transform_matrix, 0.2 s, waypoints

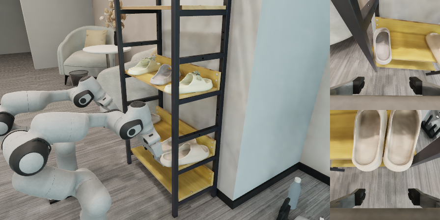R 330 -191 384, 23 5 -97, 0 -100 -5, 78. L 312 215 445, 51 -7 -86, 4 -99 10, 78. Camera -172 -1080 1048, 51 77 -39, 83 -55 0
right matrix: 0.974 0.002 0.227 0.330 -0.009 -0.999 0.047 -0.191 0.227 -0.047 -0.973 0.384; gripper: 0.078
left matrix: 0.859 0.041 0.510 0.312 0.089 -0.994 -0.069 0.215 0.504 0.104 -0.858 0.445; gripper: 0.078

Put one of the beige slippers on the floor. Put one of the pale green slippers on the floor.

right matrix: 0.948 -0.026 0.317 0.353 -0.050 -0.997 0.067 -0.160 0.314 -0.079 -0.946 0.404
left matrix: 0.736 0.131 0.664 0.307 0.119 -0.991 0.062 0.193 0.666 0.033 -0.745 0.496
